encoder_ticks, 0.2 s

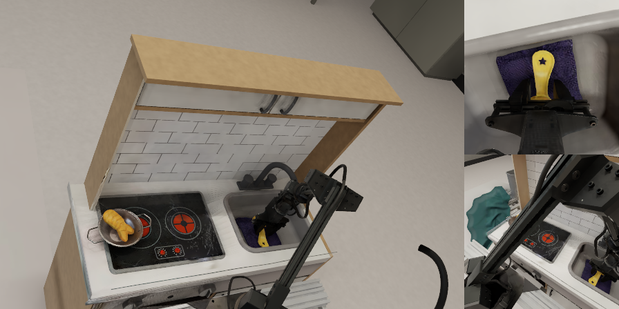R joints -41 41 11 1 39 -31, 268 -227 26, -1 1 -100, 18 98 1, 34. Camera -203 498 912, 54 -54 -65, -34 -84 42
1587,2520,2168,2064,2493,1694,34

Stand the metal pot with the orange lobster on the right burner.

1587,2516,2171,2064,2493,1694,34
